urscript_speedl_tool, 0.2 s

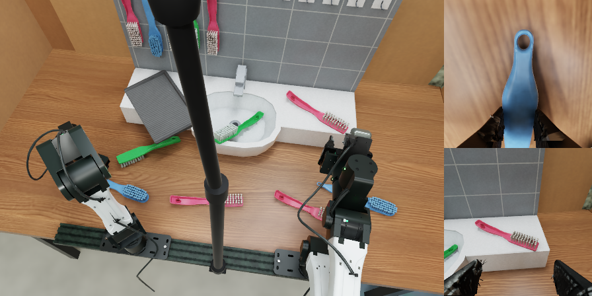R 302 695 428, 23 25 94, 97 1 -24, 57. L -408 967 458, -5 100 2, 35 0 94, 28. Camera 981, 0 86 51, 100 0 0

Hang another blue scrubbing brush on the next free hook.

speedl(in_tool([0.000, 0.000, 0.000, 0.00, 0.00, 0.00]), a=5) # right
rq_move(106) # right
speedl(in_tool([0.040, -0.003, -0.054, 0.02, 0.01, 0.00]), a=5) # left
rq_move(194) # left
